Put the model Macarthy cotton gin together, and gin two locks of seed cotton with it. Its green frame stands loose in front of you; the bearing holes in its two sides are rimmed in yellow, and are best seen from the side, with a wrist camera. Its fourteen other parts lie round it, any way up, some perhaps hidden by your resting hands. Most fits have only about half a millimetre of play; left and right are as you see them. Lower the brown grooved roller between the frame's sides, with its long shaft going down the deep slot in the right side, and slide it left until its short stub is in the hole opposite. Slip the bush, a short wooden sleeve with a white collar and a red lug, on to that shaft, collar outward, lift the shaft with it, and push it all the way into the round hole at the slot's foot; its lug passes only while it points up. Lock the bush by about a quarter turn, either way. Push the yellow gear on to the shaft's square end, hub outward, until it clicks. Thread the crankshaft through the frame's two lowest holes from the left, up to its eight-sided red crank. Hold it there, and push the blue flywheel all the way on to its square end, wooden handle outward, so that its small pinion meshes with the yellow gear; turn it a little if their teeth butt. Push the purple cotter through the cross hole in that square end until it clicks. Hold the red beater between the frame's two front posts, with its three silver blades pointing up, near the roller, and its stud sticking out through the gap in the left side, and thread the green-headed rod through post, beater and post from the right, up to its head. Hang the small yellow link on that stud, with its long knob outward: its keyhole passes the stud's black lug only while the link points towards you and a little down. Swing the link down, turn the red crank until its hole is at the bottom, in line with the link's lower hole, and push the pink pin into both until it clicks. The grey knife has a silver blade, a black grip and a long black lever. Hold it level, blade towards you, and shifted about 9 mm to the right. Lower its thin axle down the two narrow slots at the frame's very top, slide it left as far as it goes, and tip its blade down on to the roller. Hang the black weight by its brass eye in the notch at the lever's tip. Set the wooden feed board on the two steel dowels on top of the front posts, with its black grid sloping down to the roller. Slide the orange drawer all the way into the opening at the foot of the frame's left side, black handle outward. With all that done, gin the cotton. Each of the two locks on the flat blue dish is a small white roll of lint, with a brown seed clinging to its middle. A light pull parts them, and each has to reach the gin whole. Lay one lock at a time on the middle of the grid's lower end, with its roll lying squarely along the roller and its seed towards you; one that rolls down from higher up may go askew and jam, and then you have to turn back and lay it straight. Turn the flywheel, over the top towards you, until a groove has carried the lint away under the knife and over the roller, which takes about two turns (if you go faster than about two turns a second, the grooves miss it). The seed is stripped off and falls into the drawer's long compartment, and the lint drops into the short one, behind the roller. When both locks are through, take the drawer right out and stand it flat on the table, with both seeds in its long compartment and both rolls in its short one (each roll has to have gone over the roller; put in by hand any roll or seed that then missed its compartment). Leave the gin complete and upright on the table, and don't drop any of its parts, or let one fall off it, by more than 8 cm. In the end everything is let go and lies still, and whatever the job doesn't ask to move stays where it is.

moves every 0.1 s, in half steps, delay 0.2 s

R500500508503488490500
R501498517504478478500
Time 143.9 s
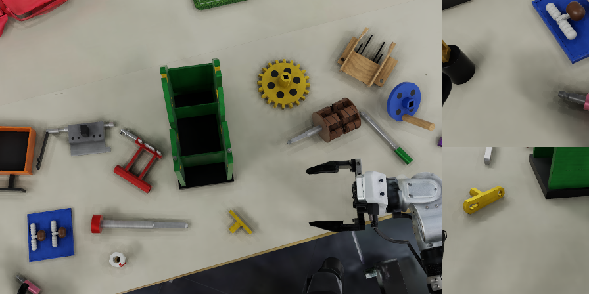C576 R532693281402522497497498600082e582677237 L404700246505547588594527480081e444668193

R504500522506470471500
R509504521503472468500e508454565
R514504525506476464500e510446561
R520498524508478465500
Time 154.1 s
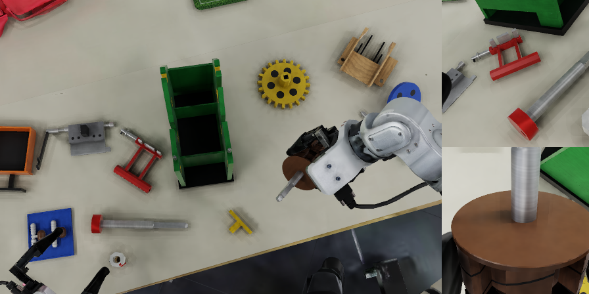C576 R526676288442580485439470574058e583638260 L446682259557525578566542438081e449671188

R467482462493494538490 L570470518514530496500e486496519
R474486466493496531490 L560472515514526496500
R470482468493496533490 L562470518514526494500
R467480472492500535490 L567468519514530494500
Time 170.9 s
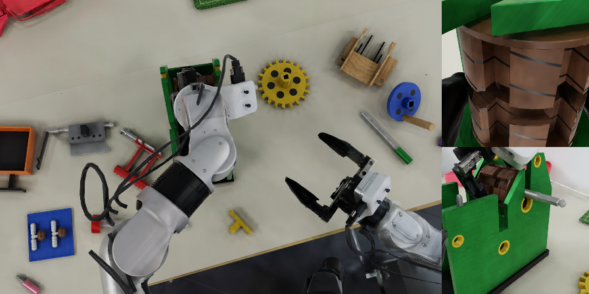C576 R526669293420491559559500580081e591647248 L483679320482585549512551415058e474637258

L500510500
hold
hold
hold
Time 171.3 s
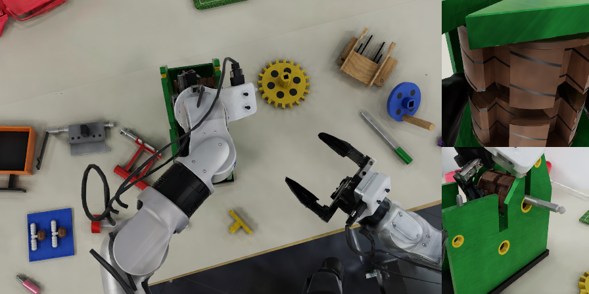C576 R526669293420491559559500580081e591647248 L483680320482585549512551415058e474638258

L501502498500498500490
L501504498
L501504498
L502504501
hold
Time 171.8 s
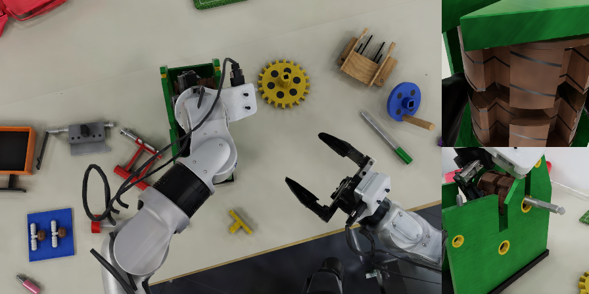C576 R526669293420491559559500580081e591647248 L483681320481585549513551415058e474639258

hold
L498498501
L494500500500498500490
L494500500
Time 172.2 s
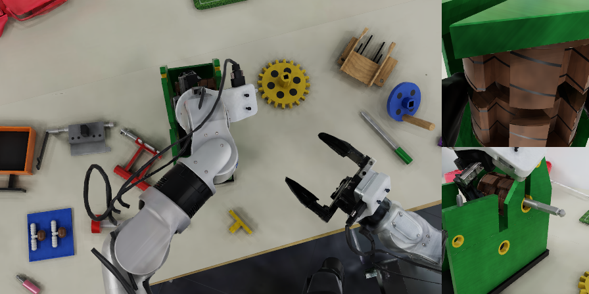C576 R526669293420491559559500580081e591647248 L483681319481585549513551415058e474639258

L491500502
L491500502
L491502502502496501490
L492504500
L490504499
L494500500
L496500501
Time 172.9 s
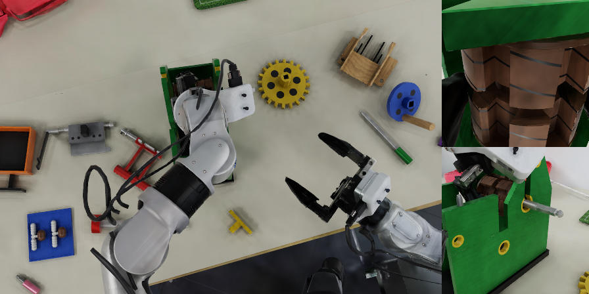C576 R526669293420491559559500580081e591647248 L482682319481585549514552416058e473639258

L496498501
L494498500
L492498498
L492498498
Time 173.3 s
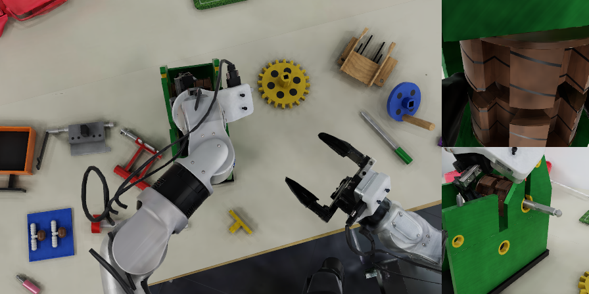C576 R526669293420491559559500580081e591647248 L481682320480585549514552416058e473639258

L496498499
L496500499
L496500499
L496500499
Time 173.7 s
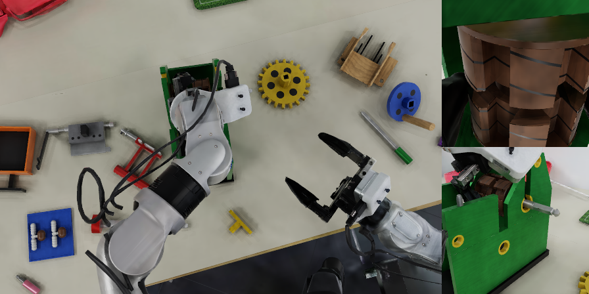C576 R526669293420491559559500580081e591647248 L481682319481585549514552416058e472639258

L496498499
L496498501
L496498501
L496500501
L496498501
L496498501
